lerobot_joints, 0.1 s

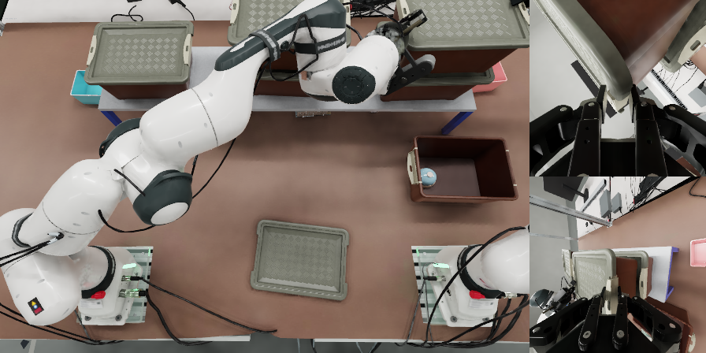R joints 8 21 -40 -82 55 72 -29, 597 -569 433, -1 74 -67, 0 -67 -74, 26. L joints -55 56 -7 -42 61 150 58, 543 -287 435, 76 -51 -39, 0 61 -80, 26. Camera -43 32 1036, 32 2 -95, 0 -100 -3
{"right_j1.pos": 8.1, "right_j2.pos": 21.3, "right_j3.pos": -40.3, "right_j4.pos": -81.7, "right_j5.pos": 55.0, "right_j6.pos": 72.3, "right_j7.pos": -29.3, "right_grip.pos": 30, "left_j1.pos": -55.1, "left_j2.pos": 55.7, "left_j3.pos": -7.4, "left_j4.pos": -41.8, "left_j5.pos": 60.9, "left_j6.pos": 150.0, "left_j7.pos": 57.6, "left_grip.pos": 30}

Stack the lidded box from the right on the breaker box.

{"right_j1.pos": 9.3, "right_j2.pos": 20.0, "right_j3.pos": -40.2, "right_j4.pos": -85.2, "right_j5.pos": 54.1, "right_j6.pos": 74.5, "right_j7.pos": -30.6, "right_grip.pos": 0, "left_j1.pos": -55.3, "left_j2.pos": 54.4, "left_j3.pos": -5.3, "left_j4.pos": -45.6, "left_j5.pos": 63.5, "left_j6.pos": 152.7, "left_j7.pos": 52.7, "left_grip.pos": 0}
